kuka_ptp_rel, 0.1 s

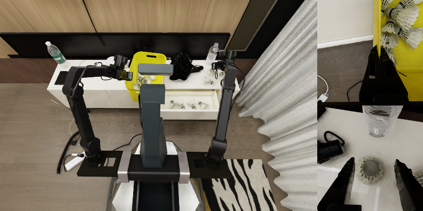R joints -17 127 -121 10 21 -9, 629 -441 96, 76 10 -64, 14 -99 0, 53. L joints -29 91 -75 13 18 -8, 431 183 180, 56 -13 -82, -14 -99 5, 3. Camera -198 -29 950, 48 1 -88, 2 -100 0

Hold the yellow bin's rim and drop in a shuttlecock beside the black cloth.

R: PTP_REL {A1 0.04, A2 0.17, A3 0.90, A4 -1.09, A5 -0.01, A6 0.01}
R: GRIP(54.3)
L: GRIP(0.0)
